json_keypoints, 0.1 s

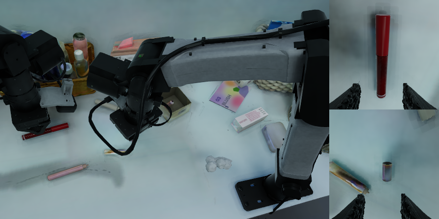R 197 -64 62, 9 7 -99, 49 -87 -2, 38. L 262 161 51, 0 5 -100, -98 -20 -1, 44. Camera -86 -8 574, 53 -24 -81, -23 -96 13
{"right": {"points": [186.6, -72.8, 181.4, 182.8, -38.6, 62.8, 211.1, -89.5, 61.5]}, "left": {"points": [262.3, 154.8, 171.3, 230.2, 154.0, 51.3, 293.3, 167.2, 51.6]}}

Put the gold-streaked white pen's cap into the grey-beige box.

{"right": {"points": [182.3, -77.9, 162.8, 176.1, -52.2, 42.1, 204.6, -103.5, 44.1]}, "left": {"points": [262.3, 154.8, 171.3, 229.9, 154.0, 51.2, 293.7, 167.3, 51.6]}}
